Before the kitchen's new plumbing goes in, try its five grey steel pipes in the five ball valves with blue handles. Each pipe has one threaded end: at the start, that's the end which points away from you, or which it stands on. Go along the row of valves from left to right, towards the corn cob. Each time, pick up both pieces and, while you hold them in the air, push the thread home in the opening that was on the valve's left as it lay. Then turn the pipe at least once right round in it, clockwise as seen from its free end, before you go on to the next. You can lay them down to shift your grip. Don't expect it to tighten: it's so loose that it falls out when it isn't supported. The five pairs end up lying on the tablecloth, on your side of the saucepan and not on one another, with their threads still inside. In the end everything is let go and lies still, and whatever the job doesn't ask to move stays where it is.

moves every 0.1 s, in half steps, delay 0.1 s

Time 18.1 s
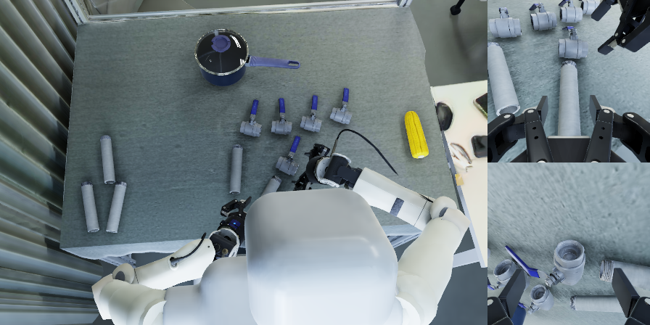C571 R536807353470590533457518412089e605742298 L505807328547558567414512550055e424760262

R489528509498500500462 L507530508
R487532509498500500474 L509530509
R494518508500500500493 L508516505
R496514504 L506514504
R496516506 L506516504
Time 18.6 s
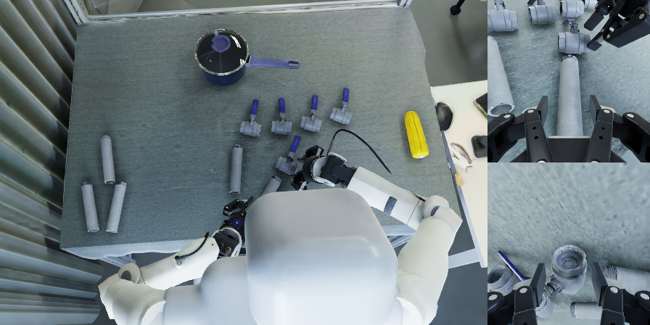C571 R534812355470590533457518412052e602743299 L507813330547558567414512550055e427761263

R494518504 L506516504
R496516504 L506512504
R496514504 L504510502
R496512504 L504510504
R496514504 L504512504
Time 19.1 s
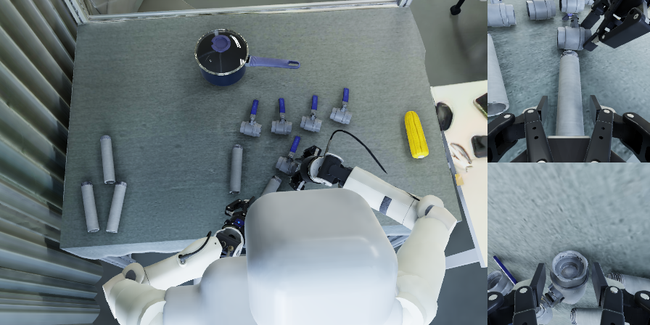C571 R533816356470590533457518412052e599744300 L508816330547558567414512549055e429762263

R498510504 L504508502
R498506500500500500460 L502502502502500500460
R500502500500500500460 L502500500502500500460
R500502500500500500460 L502500500500500500460
R500502500500500500460 L500502498500500500468
